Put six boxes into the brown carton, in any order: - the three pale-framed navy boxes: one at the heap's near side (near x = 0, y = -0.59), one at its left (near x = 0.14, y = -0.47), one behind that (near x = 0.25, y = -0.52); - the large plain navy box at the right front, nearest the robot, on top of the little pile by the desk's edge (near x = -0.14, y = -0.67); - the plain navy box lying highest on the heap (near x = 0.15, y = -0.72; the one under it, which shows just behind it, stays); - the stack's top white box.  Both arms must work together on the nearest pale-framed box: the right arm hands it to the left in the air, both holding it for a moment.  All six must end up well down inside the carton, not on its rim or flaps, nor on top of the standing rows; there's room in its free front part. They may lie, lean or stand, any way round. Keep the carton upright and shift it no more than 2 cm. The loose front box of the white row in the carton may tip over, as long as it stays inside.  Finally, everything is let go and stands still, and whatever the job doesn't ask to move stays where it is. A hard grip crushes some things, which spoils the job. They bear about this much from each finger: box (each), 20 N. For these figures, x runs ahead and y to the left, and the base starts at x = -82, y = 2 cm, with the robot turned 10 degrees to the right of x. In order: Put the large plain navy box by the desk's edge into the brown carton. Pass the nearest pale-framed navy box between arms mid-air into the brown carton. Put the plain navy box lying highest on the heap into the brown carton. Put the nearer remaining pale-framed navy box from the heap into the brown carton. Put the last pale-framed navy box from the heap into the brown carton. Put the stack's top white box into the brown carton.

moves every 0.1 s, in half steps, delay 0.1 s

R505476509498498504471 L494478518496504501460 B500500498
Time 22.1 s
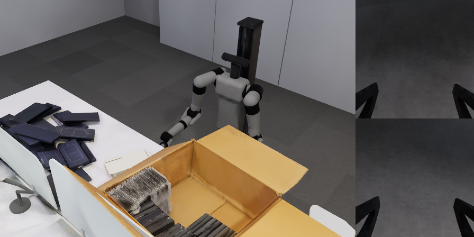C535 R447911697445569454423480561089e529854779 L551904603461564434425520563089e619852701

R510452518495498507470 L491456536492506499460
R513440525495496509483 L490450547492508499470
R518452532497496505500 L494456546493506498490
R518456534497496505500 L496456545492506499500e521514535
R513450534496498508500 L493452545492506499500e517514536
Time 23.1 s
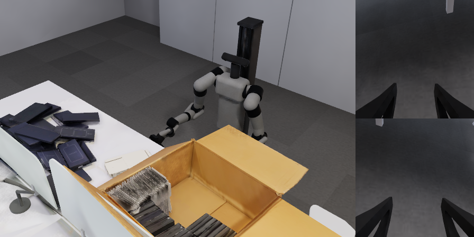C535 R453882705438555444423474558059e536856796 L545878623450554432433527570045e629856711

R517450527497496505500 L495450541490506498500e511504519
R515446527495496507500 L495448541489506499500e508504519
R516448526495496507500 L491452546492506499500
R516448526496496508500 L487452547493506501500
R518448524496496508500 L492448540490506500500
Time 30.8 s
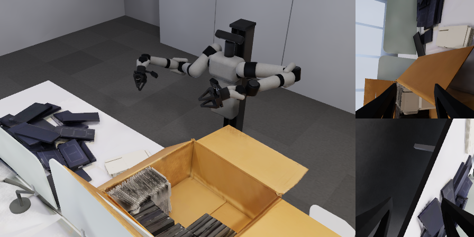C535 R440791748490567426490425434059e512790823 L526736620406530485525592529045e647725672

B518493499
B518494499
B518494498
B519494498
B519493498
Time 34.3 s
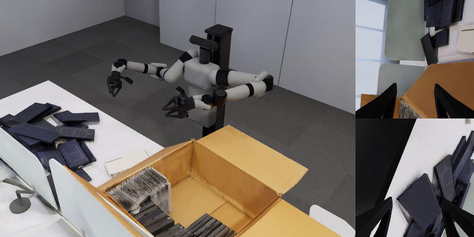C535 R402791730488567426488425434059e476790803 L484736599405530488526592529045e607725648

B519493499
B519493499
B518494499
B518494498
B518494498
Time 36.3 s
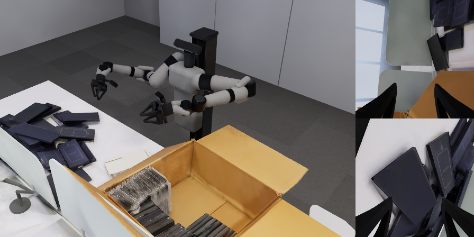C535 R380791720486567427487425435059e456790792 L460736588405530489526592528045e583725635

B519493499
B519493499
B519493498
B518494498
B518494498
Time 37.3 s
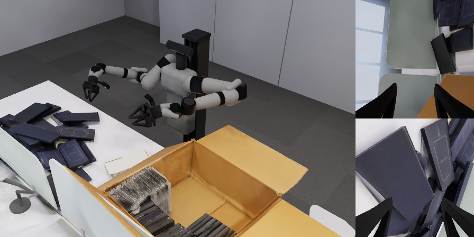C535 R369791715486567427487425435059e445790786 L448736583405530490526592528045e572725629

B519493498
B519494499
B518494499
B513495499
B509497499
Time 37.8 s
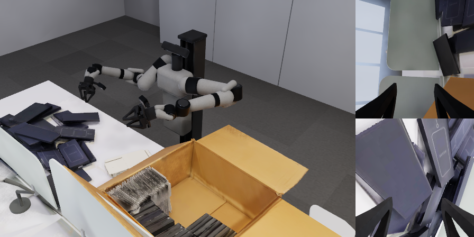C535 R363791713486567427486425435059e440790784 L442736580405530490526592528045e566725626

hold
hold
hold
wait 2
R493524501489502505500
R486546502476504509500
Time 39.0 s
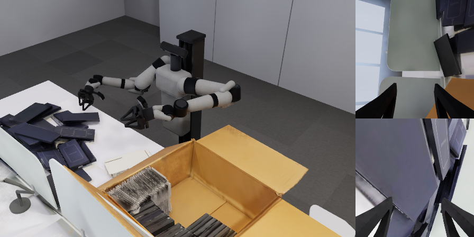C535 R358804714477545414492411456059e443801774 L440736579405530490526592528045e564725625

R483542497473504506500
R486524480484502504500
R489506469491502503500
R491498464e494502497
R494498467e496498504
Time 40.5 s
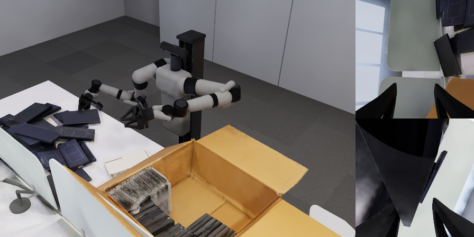C535 R354805706473521406527408472035e438810753 L440736579405530490526592528045e564725625

R503504500501498499492
R503504500501500499492
R500504497500500500492
R500504497500500500492
R500502497500500500492
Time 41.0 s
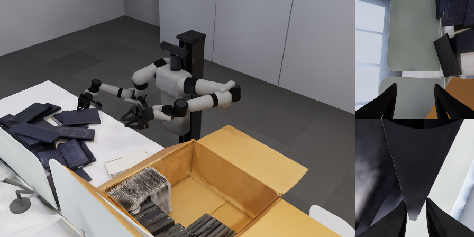C535 R354805706473520406526408472020e439809757 L440736579405530490526592528045e564725625

R500502500500500500492
R501502499500500500493
R500502500500500500495
R500500500
R500498500
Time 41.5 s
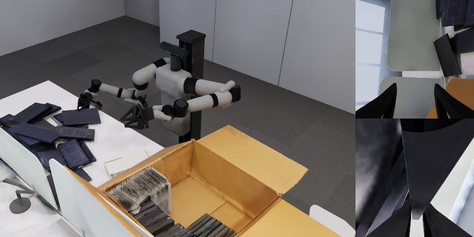C535 R354805706473520406527408473013e439809758 L440736579405530490526592528045e564725625

R501482504500500500506e505488540
R501468507e504478557
R504452516
R505440520
R502460517e500476541
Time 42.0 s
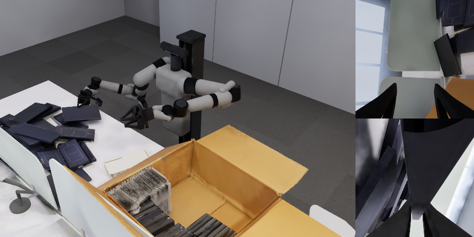C535 R355797707474519405525407474013e440806766 L440736579405530490526592528045e564725625

R500486508e501486524
R500504506
R500502503
hold
hold
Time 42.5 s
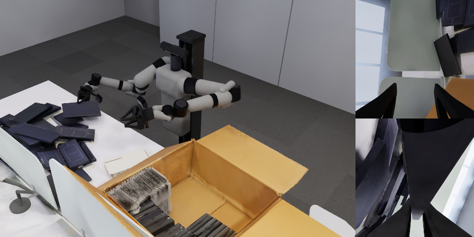C535 R355793709473520406526407473013e440803770 L440736579405530490526592528045e564725625

R506486478 L499502501
R514472454500500497500
R521462441
R523470440500500494500 L499502501500498500500
R523474440502502493500 L499502501
R523474440500502492500 L497504500499496501500
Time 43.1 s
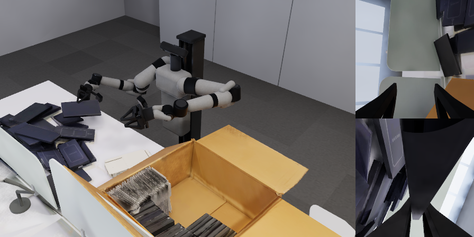C535 R358785697472520406524407473013e440802772 L440736579405530490526592528045e564725625

R523472440499500493500
R523474440500500492500 L499502501500496500500
R521472438500500492500 L499502499
R523468437500500494500 L499502501497496500500
R521468435500500494500 L497504500
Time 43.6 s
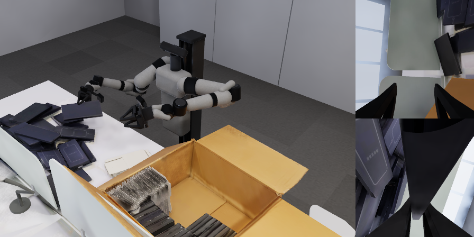C535 R363779682472523407516405472013e439802771 L440736579405530488526592528045e564724625

R523470434499500493500
R524470436499500493500 L499504499500496500500
R523468437500502494500 L500506500
R523468437500502494500 L499502501500496500500
R524468436499500496500
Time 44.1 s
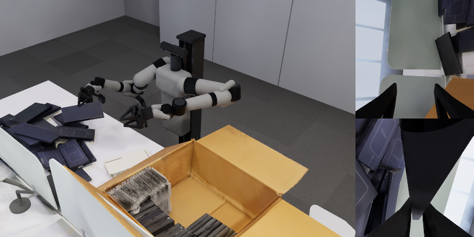C535 R369771666472524407509404472013e434802768 L439736580406530486525593528045e564724625

R520472437500500494500 L499502501499496499500
R520472437500502494500
R521470435502502496500 L499502501500496500500
R524470436502500496500
R521468438499502496500 L499504501499496501500
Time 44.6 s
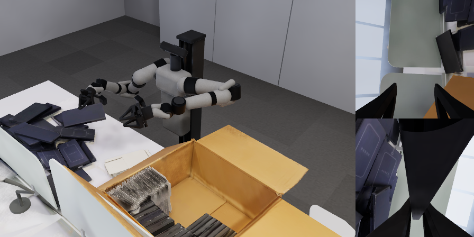C535 R374766650472526408502404472013e426799762 L439736580406530484525593528045e564723625

R521468438499502496500 L497504500
R523470437500500494500 L499504501499496499500
R520468437500502497500 L499504499
R520468437500502497500 L497502503
R520468437499502496500 L497504500500496500500
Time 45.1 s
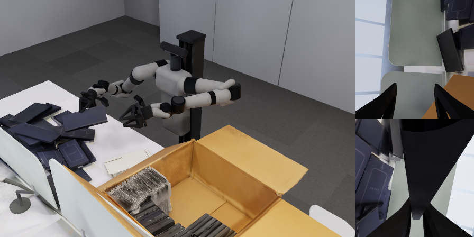C535 R380760633472528408496404472013e417793753 L439736580406530481524593528045e564723625

R516468435497502494500 L497504500
R516470435499502493500 L497502503
R517470434499502493500 L499502501499496501500
R520468434497502494500
R520472434499502493500 L497502503
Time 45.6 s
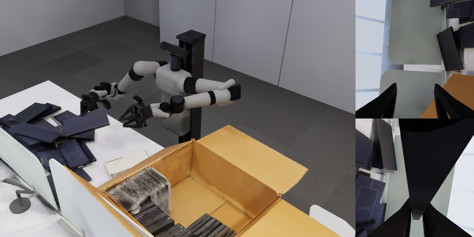C535 R386755617473530409490405472013e411788739 L438736580407530479523593529045e564723625

R520472434499502493500 L497502497499496499500
R521472433497502494500e489470433 L499504499
R523474431497502494500e492468433 L497504503500496500500
R523474431499502493500 L499504501
R523472431496502493500
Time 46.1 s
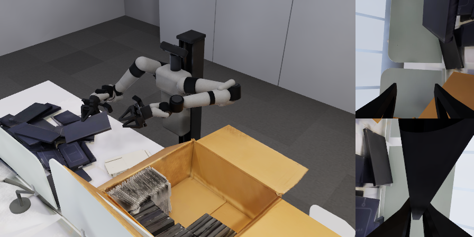C535 R391751601473532409483406471013e409782723 L438737580408530477523593529045e564724625

R527474430497500494500 L497504500500496500500
R526480428499500496500 L494504500
R526478428 L479508498
R529480434497500497500 L470510492
R521484455 L477514497e483532483
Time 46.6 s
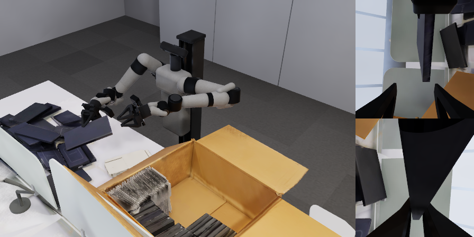C535 R396747584473533410479406472013e411777707 L436735580408529475522594527045e563728623

R512488480 L475518494e478522485
R503494494 L471494489
L465482495496500504500
L476508495
L482510492
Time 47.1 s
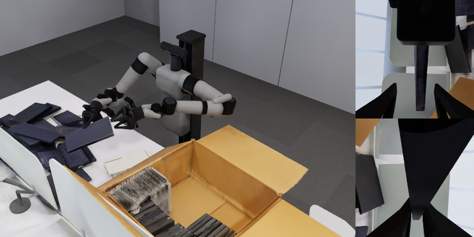C535 R397745581473533409478406473013e412775703 L429737578407529475522594527045e557738617

L485514493
L485510493
L486508494
L486508494
L486510494
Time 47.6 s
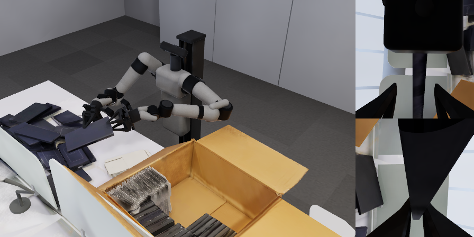C535 R398745580473533409478406473013e413775703 L425739577407529475522594527045e553743615

L490508496e490502498
L496506498e497496500
hold
hold
L502502496
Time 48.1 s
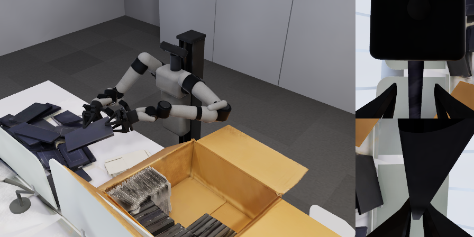C535 R398745580473533409478406473013e413775702 L423741577408530476523593528045e552743614

L502502496
L500502497
hold
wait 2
L501502499499498501495
L501502499500500500495
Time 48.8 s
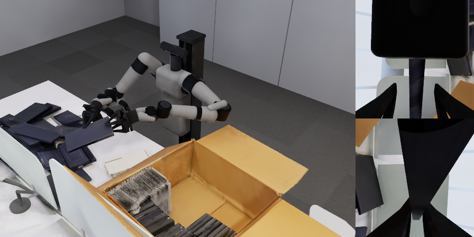C535 R398745580473532409478406473013e413775702 L423740576408530475522593528044e552743614

L500504500500500500492
L500504503500500500492
L500502503500500500492
L499502501500500500492
L500502500500500500492
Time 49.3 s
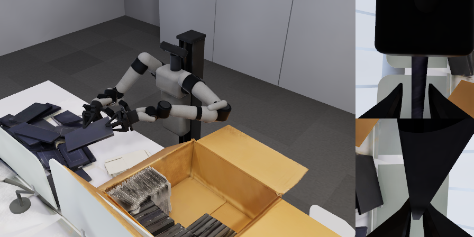C535 R398745580473532409478406473013e413775702 L423740576408529474522593528029e552743614

L500502500500500500492
L500504500500500500492
L500502500500500500492
L500502500500500500493
R500504500 L500502500500500500495
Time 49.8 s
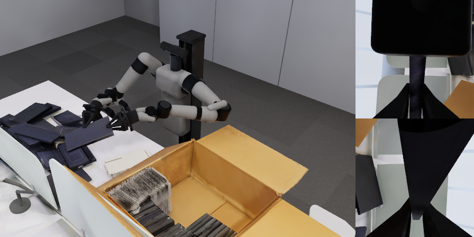C535 R398745580473532409478406473013e413775702 L423740576408529474522593528014e552743614

R501504501501500499540
R501504501501500499540
R505498514500500500535
R508492526500500500515 L503500500500500500506
R506492544501498501506 L513494496
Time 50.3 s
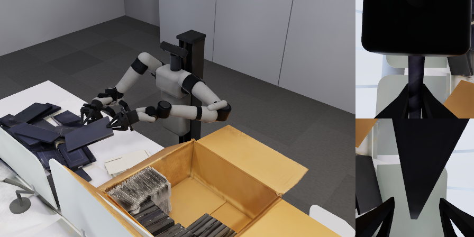C535 R399743581473531409478406474056e412775704 L423740576408529474522593528013e552743615

R494502558 L524492491
R480512566507498502500 L541480483
R466512568507496502500 L553472480
R457518565507494504500 L563472476
R462528564510492504500 L564472475
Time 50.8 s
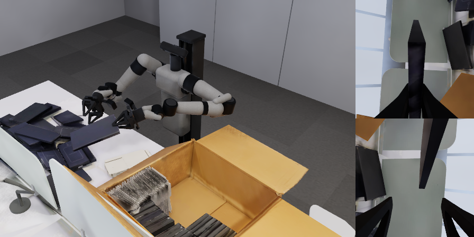C535 R397742595476533409481406471059e409777714 L432736573408530475522593529013e558735618

R459534564510492504500 L566472473500498497500
R462532564510492504500 L566468473500496494500
R463534563510492504500 L566464476500496492500
R463534563510492504500 L566462476502496490500
R463536563508492506500 L566462479503494486500
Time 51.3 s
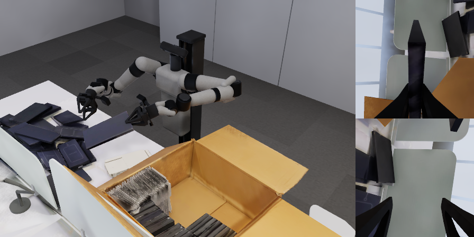C535 R388748610482538409486408464059e406780730 L447728568409533474525592530013e565719629

R466540563510492504500e498500568 L566468482506494483500
R467540561510492504500e500496566 L565464485506494483500
R466536560508492506500 L567464483503494483500
R465536559507492504500 L565466485503494483500
R463542560507492504500 L564466486506494483500
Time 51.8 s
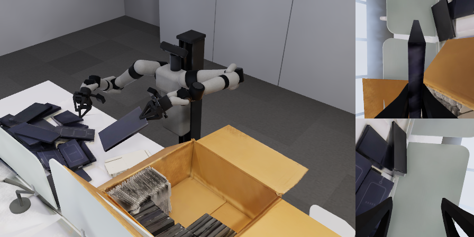C535 R380755624487543411493410457059e407780744 L464720564417548472537586536013e568709638

R462544561508492503500 L565464488506494483500
R465544559510492504500 L567464489506494483500
R465542559510492504500 L567466489506494483500
R465542559508492503500 L565464490505494485500
R463542560507492504500 L565466493505496485500
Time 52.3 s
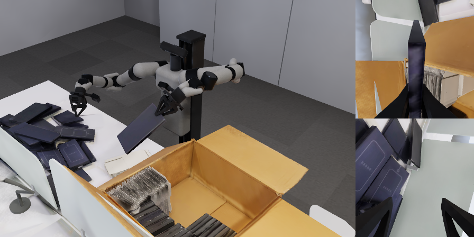C535 R371764638493548413499412452059e409781754 L480713560427562472547576545013e569705643

R465542559508492506500 L568470493506496483500
R466542557508492506500 L568472493506494483500
R467542556507492504500 L568474496505494485500
R467542556507492504500 L569480498505496485500
R467542556508492503500 L571482496506496483500
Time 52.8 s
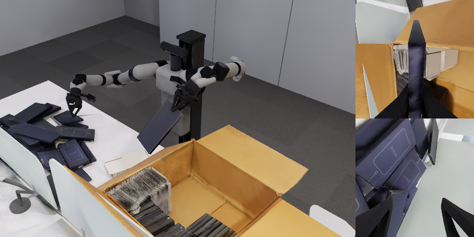C535 R362774652497553415507416447059e410779759 L498707558439574473556565551013e569703644

R466540554507492504500 L572492498506494483500
R465540553506492506500 L571502499506494483500
R468544550506494506500 L566520500506494483500
R468548550507496504500 L564532500506494483500
R472550543 L555546503506494480500
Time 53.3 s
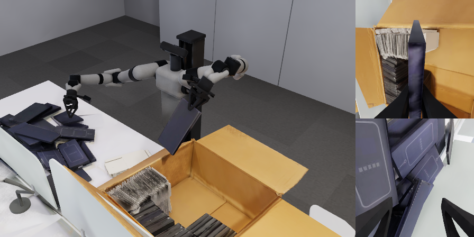C535 R354784665501557418513419443059e410778761 L514707558451583474562554557013e569702646

R471554539 L549548503505494482500
R477560528 L537556504505494482500
R480568519 L524564505505496482500
R491540505 L514566503505496482500e488482517
R499508499 L513570502506494483500e486482514
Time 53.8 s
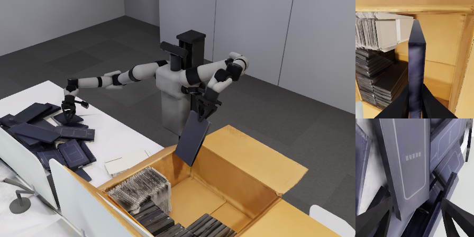C535 R347799673500559420513420441059e410780759 L524721559467592477566540563013e569700650

R503492497e494490503 L510576502508494482500
R501494499 L503574503506494483500
L503574500506492483500
L500574500505494485500
L497574500503496489500
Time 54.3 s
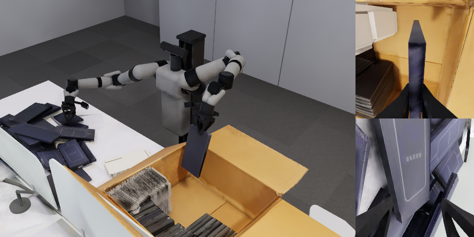C535 R347799673501558418513419443059e410780759 L525739559481596481569527568013e567697652

L497576500503496492500
L494574500503498494500
L494572500
L496544498
L496538498
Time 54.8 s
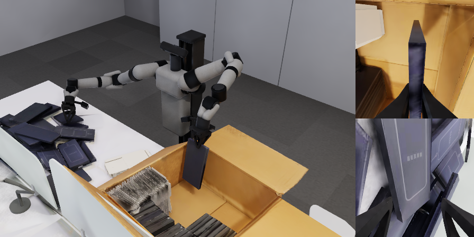C535 R347799673501558419514420442059e410780759 L523756560487598484569521570013e566698650

L493540498
L492542500
L496528498
L496526498
L496524498
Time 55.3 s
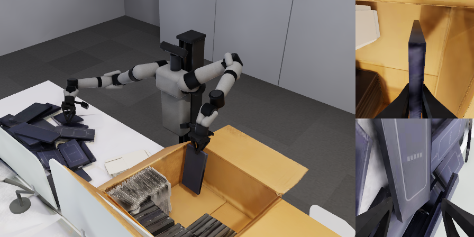C535 R347799673501559419514420442059e410780759 L522764560487598483569521570013e565698648

L496524498
L496522498
L496520498
L497520500
L497520500
